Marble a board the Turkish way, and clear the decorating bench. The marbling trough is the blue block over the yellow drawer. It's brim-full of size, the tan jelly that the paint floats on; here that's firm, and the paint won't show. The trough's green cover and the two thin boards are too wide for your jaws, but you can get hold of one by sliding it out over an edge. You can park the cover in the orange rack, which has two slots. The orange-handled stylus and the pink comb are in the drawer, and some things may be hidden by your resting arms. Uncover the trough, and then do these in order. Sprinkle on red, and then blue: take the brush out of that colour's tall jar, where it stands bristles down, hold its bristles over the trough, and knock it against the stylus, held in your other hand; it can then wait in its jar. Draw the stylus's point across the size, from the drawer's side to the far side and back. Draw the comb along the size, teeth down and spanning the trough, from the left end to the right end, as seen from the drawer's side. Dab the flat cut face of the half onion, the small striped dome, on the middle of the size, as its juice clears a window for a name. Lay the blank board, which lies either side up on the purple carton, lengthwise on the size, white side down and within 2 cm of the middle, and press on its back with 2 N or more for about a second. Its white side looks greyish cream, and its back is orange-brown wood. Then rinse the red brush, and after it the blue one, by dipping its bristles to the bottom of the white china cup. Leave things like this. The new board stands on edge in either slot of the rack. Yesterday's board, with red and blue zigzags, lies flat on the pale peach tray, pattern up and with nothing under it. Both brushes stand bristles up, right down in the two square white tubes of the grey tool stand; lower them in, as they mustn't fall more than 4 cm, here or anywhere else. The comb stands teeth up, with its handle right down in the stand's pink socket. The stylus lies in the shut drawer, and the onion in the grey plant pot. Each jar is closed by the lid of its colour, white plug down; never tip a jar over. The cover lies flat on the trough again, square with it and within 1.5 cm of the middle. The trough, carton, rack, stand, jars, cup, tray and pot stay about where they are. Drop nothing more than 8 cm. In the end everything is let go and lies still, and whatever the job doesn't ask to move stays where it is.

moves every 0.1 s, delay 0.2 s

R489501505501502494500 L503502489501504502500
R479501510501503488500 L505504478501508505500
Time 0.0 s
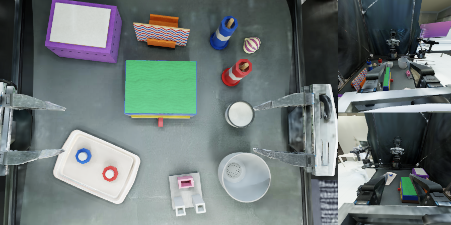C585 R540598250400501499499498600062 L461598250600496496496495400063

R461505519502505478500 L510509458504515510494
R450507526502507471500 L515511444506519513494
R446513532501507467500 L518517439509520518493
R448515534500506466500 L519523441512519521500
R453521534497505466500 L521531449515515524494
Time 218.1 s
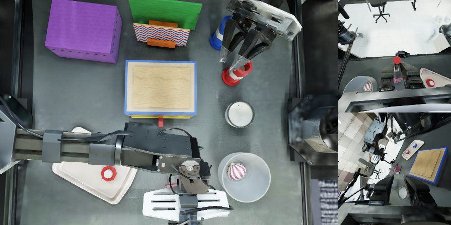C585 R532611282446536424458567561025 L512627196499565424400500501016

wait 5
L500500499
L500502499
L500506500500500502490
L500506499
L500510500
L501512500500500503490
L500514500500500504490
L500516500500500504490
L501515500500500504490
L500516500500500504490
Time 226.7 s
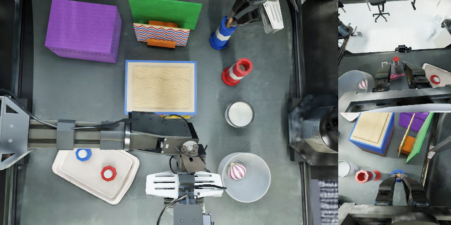C585 R544643320444582487473496596010 L512638202498564423400500502034

R501503499500500499491
R500496501
R499489503502500500491
R499477504
R498464506503500502491
R499453505503500502491
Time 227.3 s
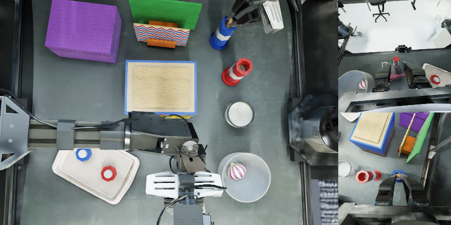C585 R544641320445583487473497596010 L512638202498564423400500502034

R500449504503500502491
R501448503
R502448502
R502447502
R502448502
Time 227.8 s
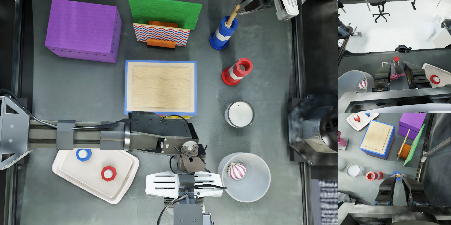C585 R543625320444582487472496596010 L512638202498564423400500502034

R503449496
R505450490
R507457472
R508464456501501500491
R509475443
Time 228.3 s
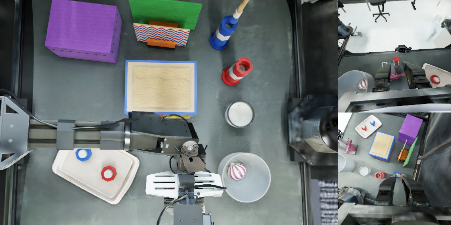C585 R545605316444582488473496596010 L512638202498564423400500502034

R512486438
R512499437
R512509438500501500491
R511520442
R510526445499501499491
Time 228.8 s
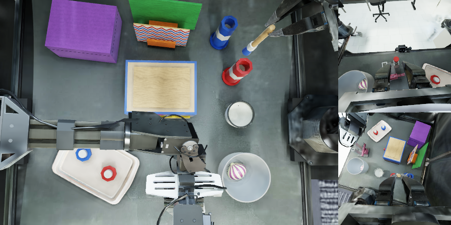C585 R549600289444582488473496596010 L512638202498564423400500502034

R509533448
R509538450
R507540460
R506539468500501500491
R503530484
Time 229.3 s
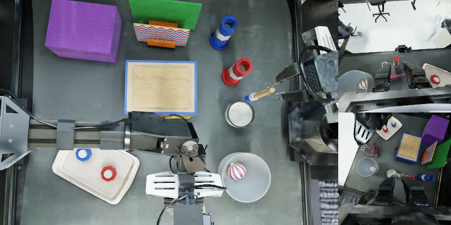C585 R553612267444582487473497596010 L512638202498564423400500502034

R500520494
R499511501
R499505502
R500503501
R499502502
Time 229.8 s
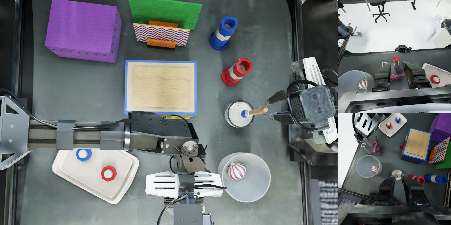C585 R554621260444582487474497596010 L512638202498564423400500502034

R499502502
R499501502
R499501502
R499501502
hold
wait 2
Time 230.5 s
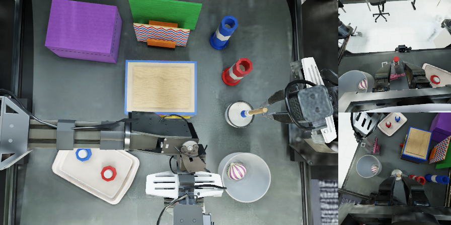C585 R554622261444582488474497597010 L512638202498564423400500502034

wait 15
R500507500
R500513500
R501527499
R502538498
R502541498
R503542498
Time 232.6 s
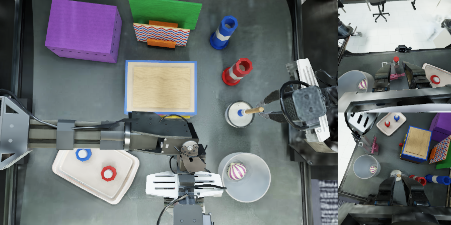C585 R553628261443582488475496597010 L512638202498564423400500502034

R504535498
R504528498
R503520497
R503516498
R503511497
